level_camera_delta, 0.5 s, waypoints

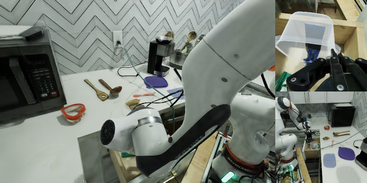R 127 543 376, 58 72 38, 57 -2 -82, 5. Camera 468, 3 54 84, 100 -5 0

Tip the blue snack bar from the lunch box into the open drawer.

R482502486510502474495
